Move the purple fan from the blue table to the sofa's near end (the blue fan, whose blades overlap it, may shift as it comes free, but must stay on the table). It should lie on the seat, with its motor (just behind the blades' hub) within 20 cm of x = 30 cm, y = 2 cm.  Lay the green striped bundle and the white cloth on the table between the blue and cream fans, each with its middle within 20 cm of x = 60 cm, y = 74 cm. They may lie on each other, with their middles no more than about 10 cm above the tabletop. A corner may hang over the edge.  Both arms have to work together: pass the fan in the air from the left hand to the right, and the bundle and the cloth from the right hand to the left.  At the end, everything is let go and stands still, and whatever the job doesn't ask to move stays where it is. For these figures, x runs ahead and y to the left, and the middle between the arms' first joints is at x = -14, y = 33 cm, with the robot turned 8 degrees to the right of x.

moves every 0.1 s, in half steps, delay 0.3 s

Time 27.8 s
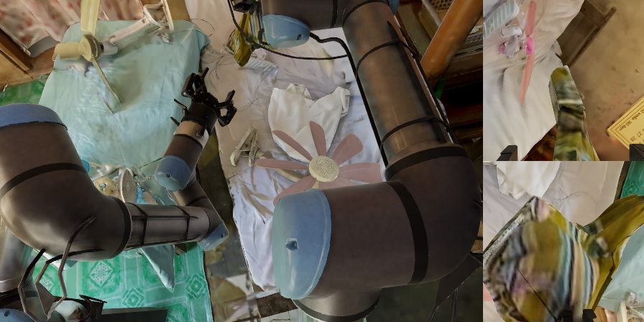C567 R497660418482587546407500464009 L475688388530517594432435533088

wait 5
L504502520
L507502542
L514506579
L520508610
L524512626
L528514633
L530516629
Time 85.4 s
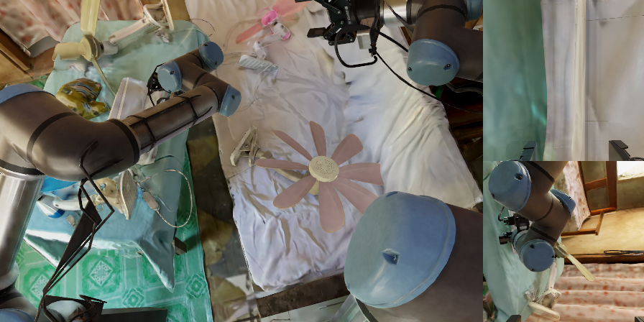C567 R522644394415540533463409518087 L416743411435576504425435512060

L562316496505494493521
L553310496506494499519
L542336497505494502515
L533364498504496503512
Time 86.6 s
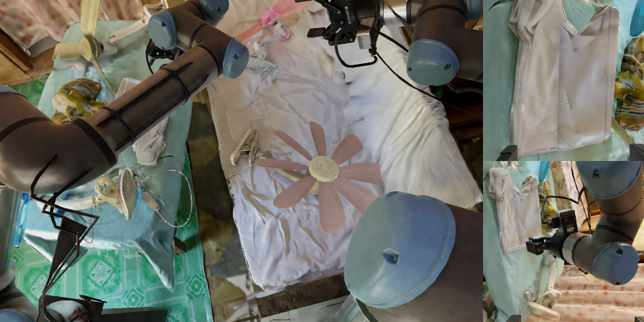C567 R522644394415540533463409518087 L429707411441581504419441507088

hold
hold
hold
hold
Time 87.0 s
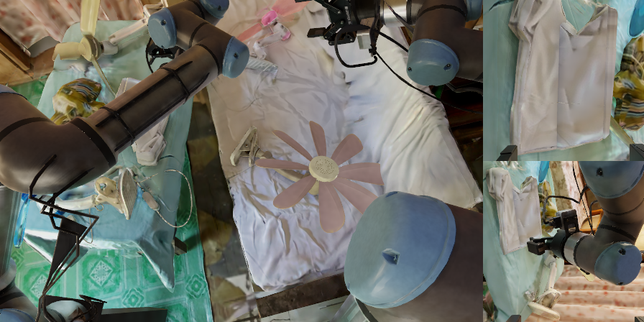C567 R522644394415540533463409518087 L430706411441581505419441506088

hold
hold
hold
hold
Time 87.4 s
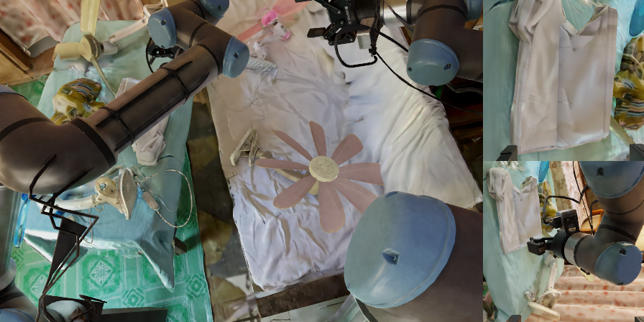C567 R522644394415540533463409518087 L430706411441581505419441506088

hold
hold
hold
hold
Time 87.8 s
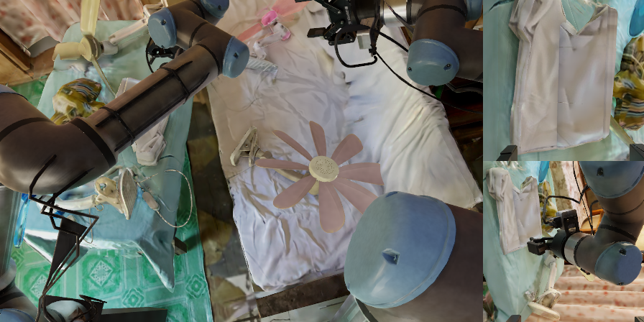C567 R522644394415540533463409518087 L430706411441581505419441506088

hold
hold
hold
hold
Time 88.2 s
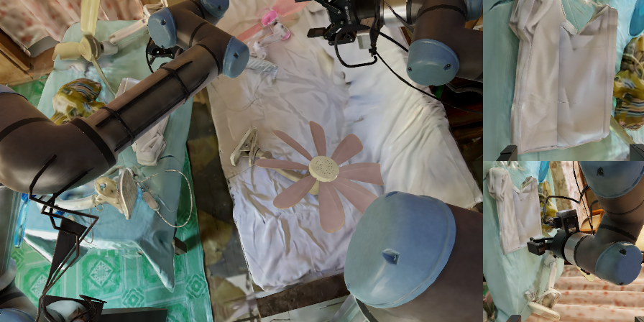C567 R522644394415540533463409518087 L430706411441581505419441506088

done
